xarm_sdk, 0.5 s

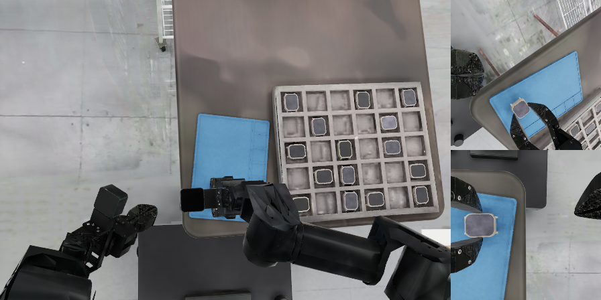R 275 81 -118, 0 18 -98, 100 5 1, 38. L 247 232 -83, 28 -52 -81, -56 -77 30, 0. Camera 281 190 843, 12 -15 -98, -2 -99 14
right.set_servo_cartesian([274.8, 81.5, -118.3, 179.5, -10.1, 92.7])
right.set_gripper_position(329)
left.set_servo_cartesian([246.9, 232.2, -83.0, 159.7, -30.1, -25.5])
left.set_gripper_position(0)

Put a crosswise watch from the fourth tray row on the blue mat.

right.set_servo_cartesian([274.3, 79.8, -139.3, 180.2, -10.1, 92.5])
right.set_gripper_position(437)
left.set_servo_cartesian([246.7, 232.1, -83.1, 159.7, -30.1, -25.5])
